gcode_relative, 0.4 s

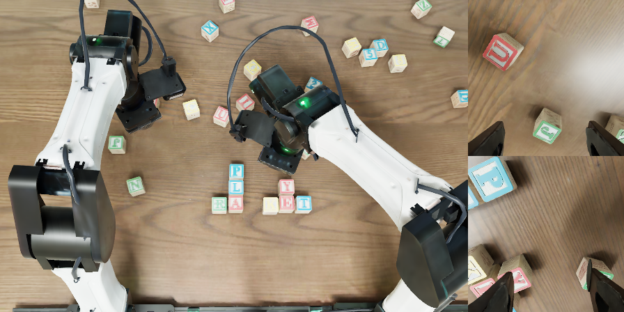R 314 -45 99, 10 7 -99, 92 -38 7, 49. L 389 221 116, 10 -3 -100, -87 -48 -7, 55. Camera 35 63 900, 32 -3 -95, -1 -100 3

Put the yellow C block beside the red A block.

T1 G91 G1 X46.2 Y-20.3 Z3.8 A0.2 B0.1 C-10.9 S50.5
T2 G91 G1 X23.8 Y-32.5 Z-5.5 A0.4 B-0.5 C-3.4 S55.4
